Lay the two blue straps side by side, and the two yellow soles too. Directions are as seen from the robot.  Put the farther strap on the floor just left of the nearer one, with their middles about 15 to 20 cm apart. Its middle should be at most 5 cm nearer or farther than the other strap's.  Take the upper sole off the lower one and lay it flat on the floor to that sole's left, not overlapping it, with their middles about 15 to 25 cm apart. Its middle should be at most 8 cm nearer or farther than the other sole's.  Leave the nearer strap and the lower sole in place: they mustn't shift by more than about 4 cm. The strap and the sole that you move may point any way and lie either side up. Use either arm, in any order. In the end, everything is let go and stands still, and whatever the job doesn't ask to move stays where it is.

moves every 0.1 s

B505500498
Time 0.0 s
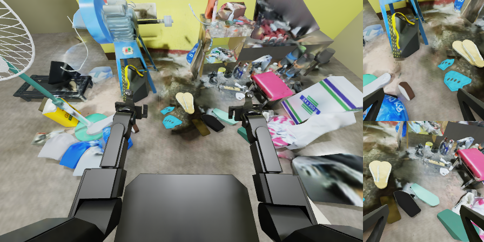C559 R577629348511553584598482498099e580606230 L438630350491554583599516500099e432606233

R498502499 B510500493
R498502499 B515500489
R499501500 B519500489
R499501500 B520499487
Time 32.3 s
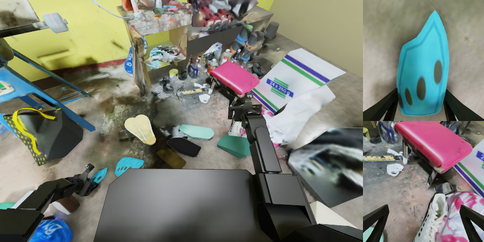C559 R576629349511553584598482498099e579605231 L375692262506598517592501461059e391582216

hold
hold
hold
L500501500500500500526
L500501501500500500526
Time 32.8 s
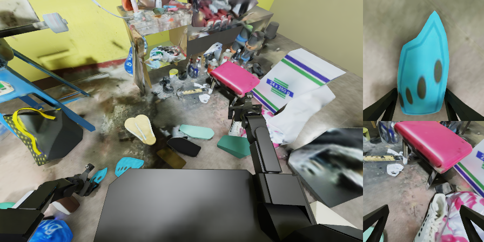C559 R576629349511553584598482498099e579605231 L375692262506598517592501461072e391582216

L500501500500500500520
hold
hold
hold
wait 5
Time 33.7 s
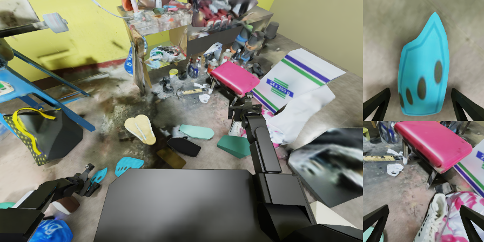C559 R576629349511553584598482498099e579605231 L375692262506598517592501461083e391582215

L500492500500500500513
L500483500500500500513
L500465504502500499508
L498453504
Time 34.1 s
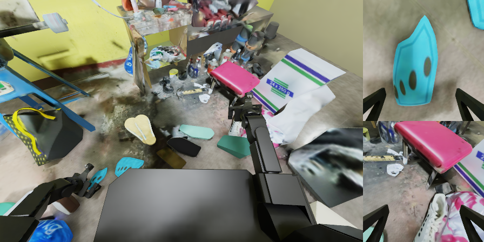C559 R576629349511553584598482498099e579605231 L378686260508599514593498463095e390580209

L502449518503498503500
L513453533504494503500
L528470542506493501500
L536487539505493500500
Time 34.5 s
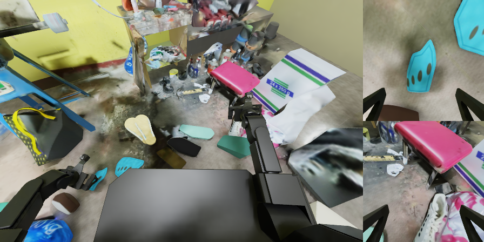C559 R576629349511553584598482498099e579605231 L379672268501599515595504470095e391578201

L535495533503492499500
L531492538504492499500
L528489540505492500500
L528490538504491500500
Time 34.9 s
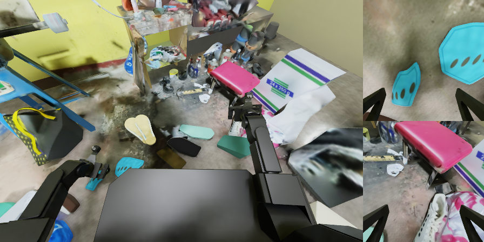C559 R576629349511553584598482498099e579605231 L392672279498599515599505485095e401588204

L529492535503491500500
L528493536504492501500
L528492536504493500500
L530493534503492500500
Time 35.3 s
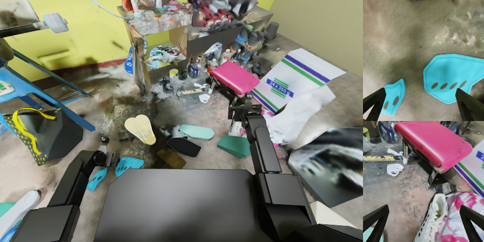C559 R576629349511553584598482498099e579605231 L402671290493598516600507499095e410596210

L528493534502492501500
L530493534502492500500
L528492534503492500500
L528493533503492500500
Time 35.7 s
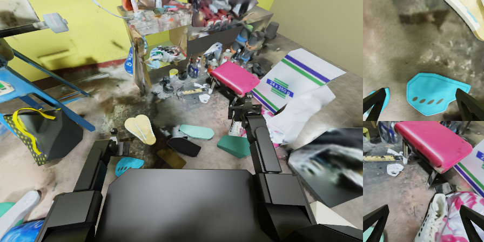C559 R576629349511553584598482498099e579605231 L411670300490598516599509510095e419601217

L528495531502492501500
L529495531501492500500
L528497529501491500500
L526498528501491500500
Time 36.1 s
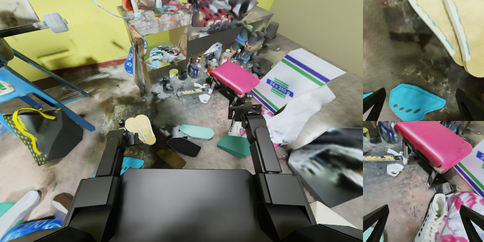C559 R576629349511553584598482498099e579605231 L422667312485597517597511523095e430605227

L528499528500491500500
L528499529500491500500
L529499529500492499500
L517500517500496500500
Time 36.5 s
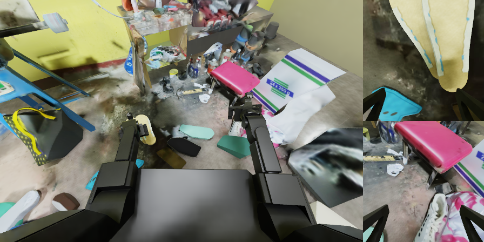C559 R576629349511553584598482498099e579605231 L432667323482597515592512536095e440606239

L514500513500496500500
L510500512499494501500
L516501515499495499500
L515497518501496500500
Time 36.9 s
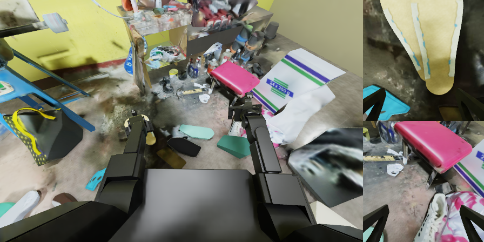C559 R576629349511553584598482498099e579605231 L439666329480597513590513543095e446606246

L508498512501497501500
L505502505e497498508
L503501504499498500500e496498508
L502499506
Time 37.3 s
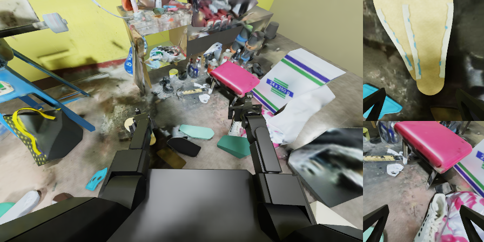C559 R576629349511553584598482498099e579605231 L443667331479597513589513545095e448605250

L499498509501497500500
L500498508
L503500506500498500500
L505500505
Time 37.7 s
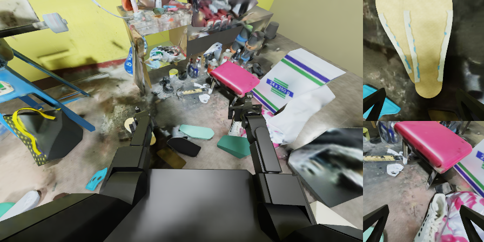C559 R576629349511553584598482498099e579605231 L443666333478597513587514547095e448604252

L503500504e497498507
L499499503e495499504
L497500502
L493499502
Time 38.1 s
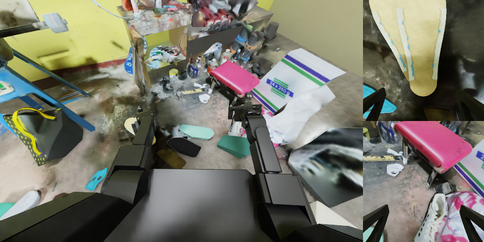C559 R576629349511553584598482498099e579605231 L446666334479597512587513547095e449604254

L493499502
L493498502
L493499501
L494500500
L497500500
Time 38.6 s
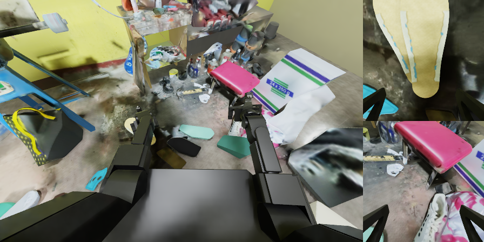C559 R576629349511553584598482498099e579605231 L444666334478597513587514547095e448604254

hold
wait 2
L499509499500499500500
L499518498
L500531494
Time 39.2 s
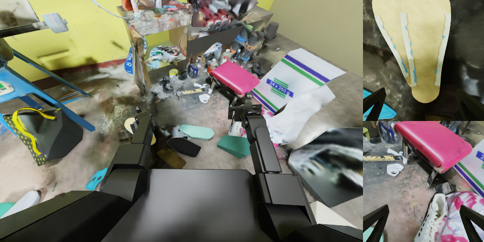C559 R576629349511553584598482498099e579605231 L443670335478596515586513549095e448603255

L503536492
L505528491497500499500
L506523493497500499500
L506520497
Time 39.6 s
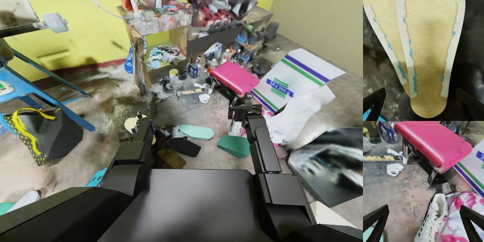C559 R576629349511553584598482498099e579605231 L441679333477596514586514549095e448602257

L506516497
L507514496e498497508
L507514497e498496509
L503509498
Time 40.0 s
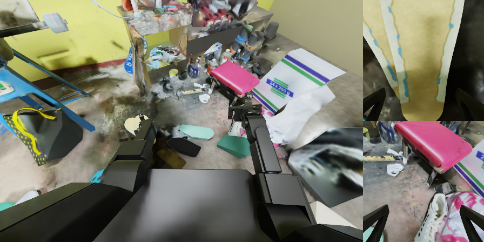C559 R576629349511553584598482498099e579605231 L444684333478597513586513549095e448601261

L500508498
L500509498
L501509497
L501509497
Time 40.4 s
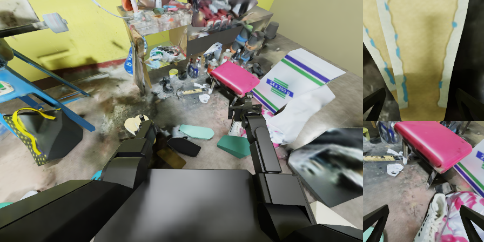C559 R576629349511553584598482498099e579605231 L443686333478597513586513549095e448600263

L501510497
L501509498
L501507497
L501504497
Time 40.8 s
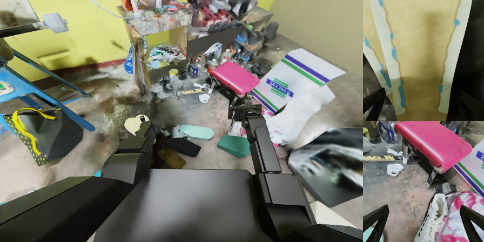C559 R576629349511553584598482498099e579605231 L443688333478597513586513549095e448599265

L501503498
L501502498
L501502498
hold
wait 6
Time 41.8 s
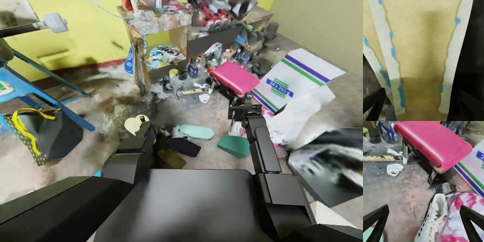C559 R576629349511553584598482498099e579605231 L443689333478597513586513549095e448599265

L500501499500500499460
L500501499500500499460
L499500501500499500468
L499500501500499500482
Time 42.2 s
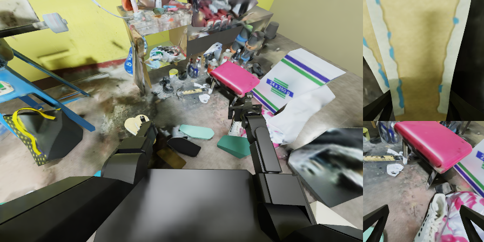C559 R576629349511553584598482498099e579605231 L444689333479597513586513549069e448599265

L500501499500500500482
L500501499500500500482
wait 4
L500493501
L500486501
L497477501
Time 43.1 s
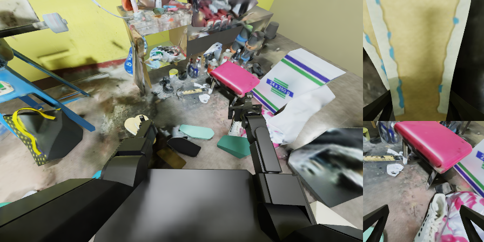C559 R576629349511553584598482498099e579605231 L444686332480598510586512550069e448600263

L494471500
L489472504504501502490
L486477506504501502490
L490486505502501502490
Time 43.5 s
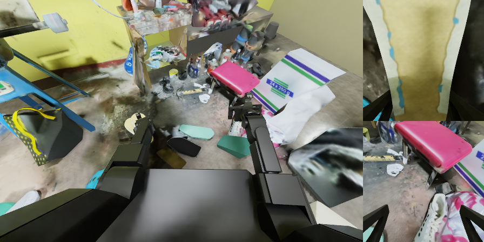C559 R576629349511553584598482498099e579605231 L441678331480597511586512550069e446603256

L495494503502501502490
L500498500
hold
hold
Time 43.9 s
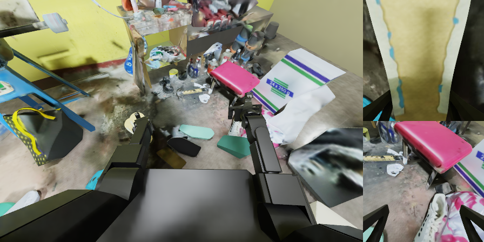C559 R576629349511553584598482498099e579605231 L440677331480597512586512550069e445603255

hold
hold
hold
hold
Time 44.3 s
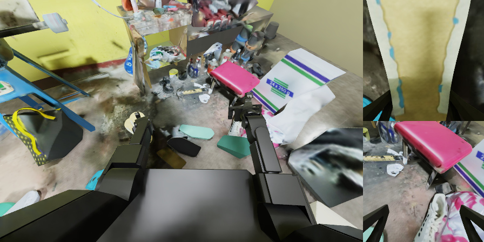C559 R576629349511553584598482498099e579605231 L440677331479597512586512549069e445603255

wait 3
L493501497
L485501494
L470502488501498499490
L459502485501497498490
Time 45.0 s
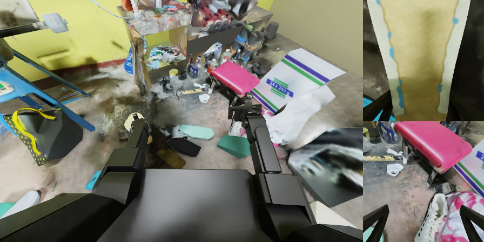C559 R576629349511553584598482498099e579605231 L437677330480597513587512548069e443604252

L462501486501496499490
L464500488501496499490
L469500489502497497490
L462501486502497498490
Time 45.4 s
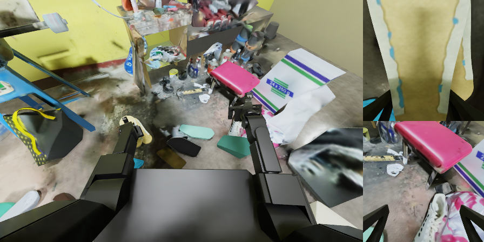C559 R576629349511553584598482498099e579605231 L423678324483597514586508551069e435604246

L456501483501497499490
L457501484501497499490
L460500486502496498490
L461500486502496498490
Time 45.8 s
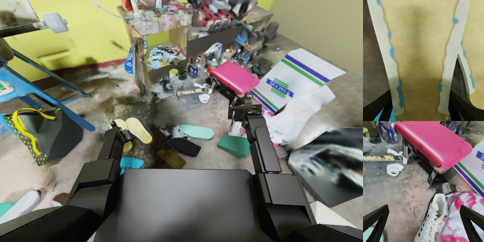C559 R576629349511553584598482498099e579605231 L409679318485598515585505553069e427603240

L460500485502497499490
L459501484501497499490
L460506483501496498490
L463510484501496498490
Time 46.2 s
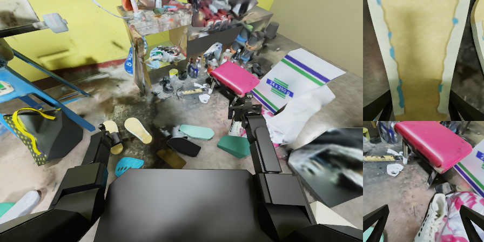C559 R576629349511553584598482498099e579605231 L395679314486597519584501554069e420601237

L472512483499496498490
L483516487498497498490
L490518492
L493519493
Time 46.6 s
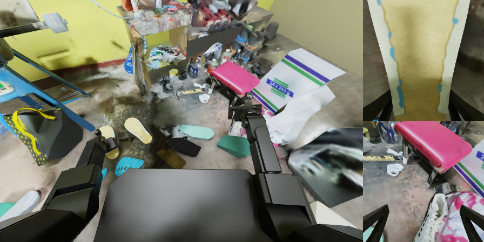C559 R576629349511553584598482498099e579605231 L390685308487598516583502555069e417599237

L493511501
L493507504
L494506504
L496507503
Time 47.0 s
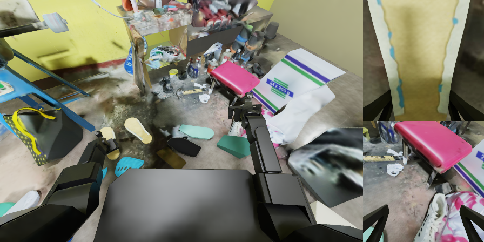C559 R576629349511553584598482498099e579605231 L389688309487598516583502556069e416599240

L496507502
L496507502
L497507500
L498505498
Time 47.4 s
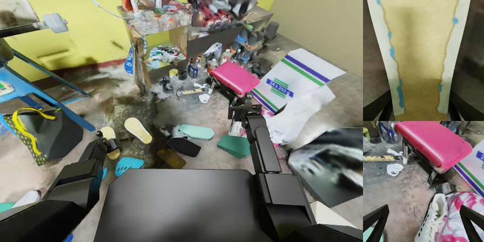C559 R576629349511553584598482498099e579605231 L389691310487597518583501556069e416598243

L498504497
L498503497
L499503497
L499502497
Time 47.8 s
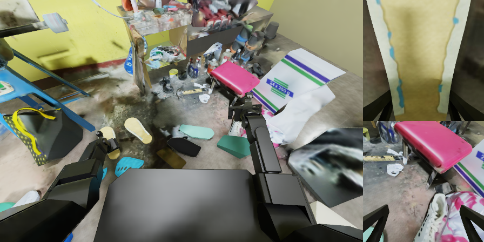C559 R576629349511553584598482498099e579605231 L389691310487597518583501556069e416598243

L499502498
L499502498
L499502498
L499502498
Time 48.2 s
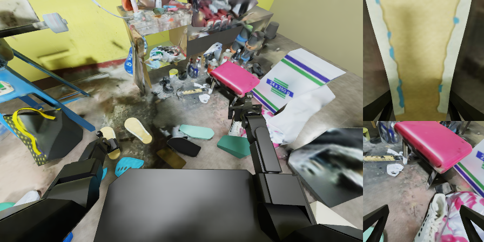C559 R576629349511553584598482498099e579605231 L389691310488598518583500556069e416598244

L499501498
L499501498
hold
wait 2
L499499500500500501532
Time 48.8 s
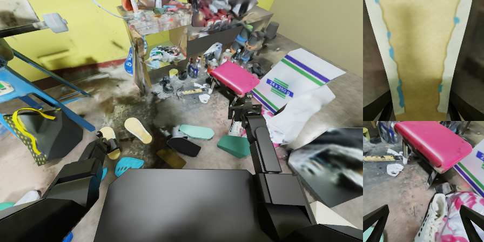C559 R576629349511553584598482498099e579605231 L389691310488598517582500557069e416598244

L499497500501500501532
L500493503501501500525
L501491502501501500506
L499479504
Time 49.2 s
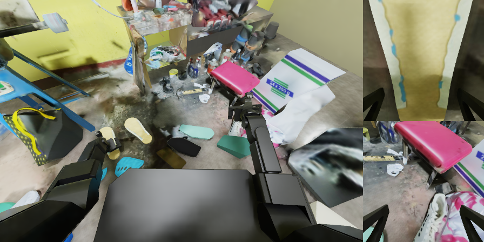C559 R576629349511553584598482498099e579605231 L389689309488598515582501557099e416598241

L499469504
L499453505505501502500
L498443505507501503500
L496440501512501507500
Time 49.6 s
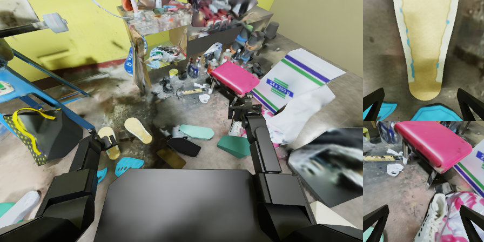C559 R576629349511553584598482498099e579605231 L389677307488598514582502557099e416600231

L494441496515501510500
L498454493512501508500
L500466495509501506500
L501480501506501503500
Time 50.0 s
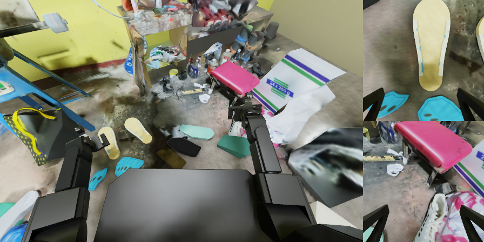C559 R576629349511553584598482498099e579605231 L386659304479593529582501557099e416600217

L503489503504501502500
L503498500
L504499499
L504499499
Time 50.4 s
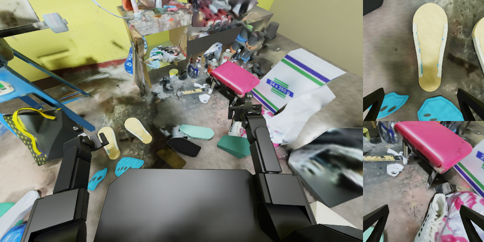C559 R576629349511553584598482498099e579605231 L386658304478593530582501557099e416600216

L504499499
L504500499
L503501500
hold
